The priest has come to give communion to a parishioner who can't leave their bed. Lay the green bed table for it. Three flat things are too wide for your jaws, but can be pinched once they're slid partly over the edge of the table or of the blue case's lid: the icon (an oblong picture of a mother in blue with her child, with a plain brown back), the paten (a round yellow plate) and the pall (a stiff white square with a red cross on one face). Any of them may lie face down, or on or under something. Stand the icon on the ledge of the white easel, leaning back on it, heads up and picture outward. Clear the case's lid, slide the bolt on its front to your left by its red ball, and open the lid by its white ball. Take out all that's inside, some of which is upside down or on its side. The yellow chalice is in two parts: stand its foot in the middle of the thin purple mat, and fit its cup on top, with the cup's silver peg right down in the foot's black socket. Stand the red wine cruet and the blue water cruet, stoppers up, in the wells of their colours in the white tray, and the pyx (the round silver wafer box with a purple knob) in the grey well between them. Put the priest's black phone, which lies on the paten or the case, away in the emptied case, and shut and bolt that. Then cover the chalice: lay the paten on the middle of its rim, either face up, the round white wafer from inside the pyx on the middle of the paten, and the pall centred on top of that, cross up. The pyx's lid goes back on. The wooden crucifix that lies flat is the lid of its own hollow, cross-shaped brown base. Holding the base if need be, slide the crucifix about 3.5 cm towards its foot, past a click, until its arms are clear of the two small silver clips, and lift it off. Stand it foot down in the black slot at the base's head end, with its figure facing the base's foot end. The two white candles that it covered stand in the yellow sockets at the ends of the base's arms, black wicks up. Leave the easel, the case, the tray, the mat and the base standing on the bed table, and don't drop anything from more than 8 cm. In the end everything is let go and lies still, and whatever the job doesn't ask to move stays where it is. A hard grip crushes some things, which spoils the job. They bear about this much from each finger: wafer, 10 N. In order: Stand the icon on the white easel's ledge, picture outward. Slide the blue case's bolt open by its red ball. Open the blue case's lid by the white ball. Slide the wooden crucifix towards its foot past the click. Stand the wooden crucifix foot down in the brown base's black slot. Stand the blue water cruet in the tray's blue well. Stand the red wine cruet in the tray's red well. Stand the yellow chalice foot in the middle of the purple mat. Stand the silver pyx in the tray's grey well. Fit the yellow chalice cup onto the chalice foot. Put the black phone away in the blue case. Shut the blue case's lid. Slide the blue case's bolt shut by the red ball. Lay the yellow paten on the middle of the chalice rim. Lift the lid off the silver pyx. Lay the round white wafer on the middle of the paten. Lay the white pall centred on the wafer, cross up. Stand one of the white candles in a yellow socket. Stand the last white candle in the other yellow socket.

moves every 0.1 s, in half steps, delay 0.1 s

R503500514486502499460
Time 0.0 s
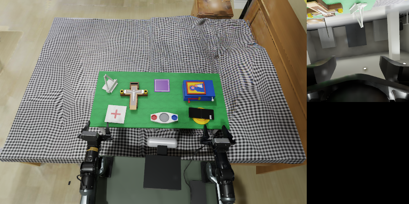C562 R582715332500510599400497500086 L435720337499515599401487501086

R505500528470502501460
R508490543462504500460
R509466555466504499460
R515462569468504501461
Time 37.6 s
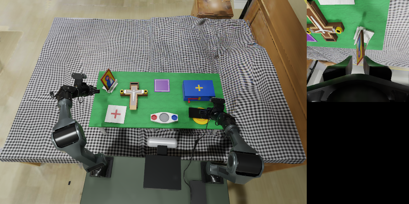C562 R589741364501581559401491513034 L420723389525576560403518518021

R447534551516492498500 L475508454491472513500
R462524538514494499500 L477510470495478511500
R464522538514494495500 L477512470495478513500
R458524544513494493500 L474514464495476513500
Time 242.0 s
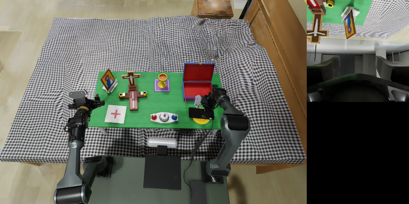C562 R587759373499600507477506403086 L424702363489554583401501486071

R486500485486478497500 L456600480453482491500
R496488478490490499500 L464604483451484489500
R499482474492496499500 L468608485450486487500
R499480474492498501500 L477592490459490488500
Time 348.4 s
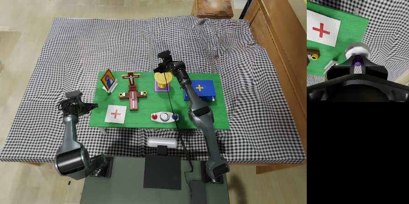C562 R519722432473572564407499462037 L413727356491594533404500473013

hold
R504522500498500500500
R506544499496500498500
R506560499494500499500
R506560501494500499500
R506536503
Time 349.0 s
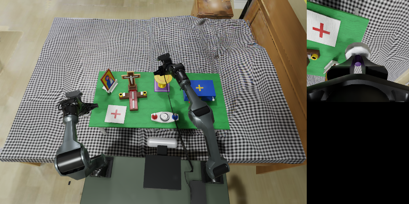C562 R520729431475575561407499463037 L413727356491594533404500473013

R506536503498500500500
R506538503498502498500
R506540501496500498500
R504532502
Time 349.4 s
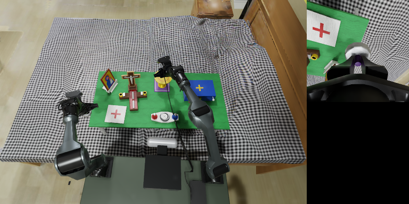C562 R521735431476576560407499463037 L413727356491594533404500473013

R506528501
R506526501
R506526501
R504520502
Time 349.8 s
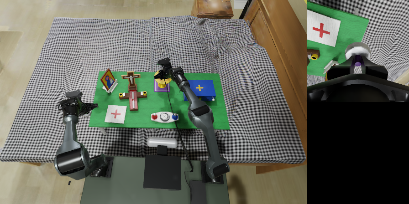C562 R521739431476577559407499463037 L413727356491594533404500473013

R504516502
R506516501
R506516501
R504508502
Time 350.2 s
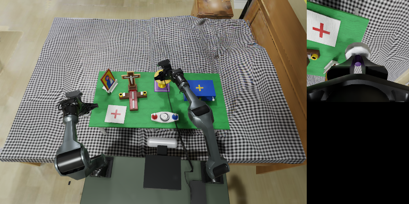C562 R521743431476577559407500463037 L413727356491594533404500473013

hold
hold
hold
R502500502500500502519
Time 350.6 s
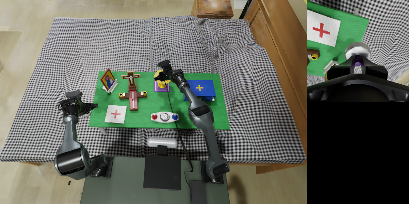C562 R522743431476577559407499463037 L413727356491594533404500473013

R502498502500500500519
R502498500500500500510
hold
hold
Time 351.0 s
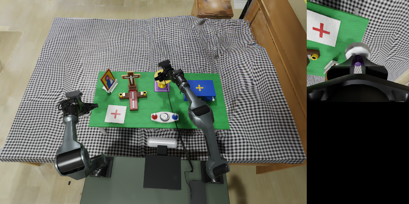C562 R522743431476577559407499463056 L413727356491594533404500473013

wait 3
R500486500
R500476500
R500466498
R502458498
R502468498
R502482498
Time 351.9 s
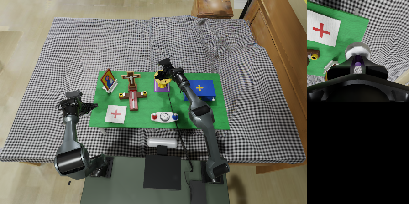C562 R522739431476577559407499463056 L413727356491594533404500473013

R502492498
hold
hold
R509476489498504500500 L525500493500506500500
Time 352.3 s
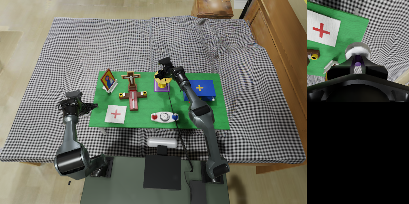C562 R522737431476577559407499463056 L413727356491594533404500473013

R518456482498508500500 L551500489500512500500
R533444469496512500500 L577502484500520500500
R546448459496514498500 L589502483498526500500
R554458455494516499500 L591502483498528500500
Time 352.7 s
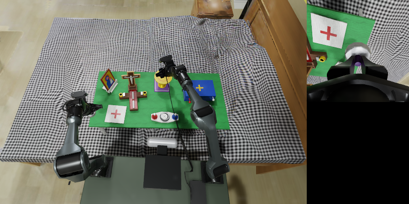C562 R524729428477577560406498466056 L421727355493594534402500480013

R557472450494516497500 L589504485498530500500
R561480448494516499500 L589504487498530500500
R563486446494516497500 L591506489498530500500
R545496465498510498500 L563504490498522500500
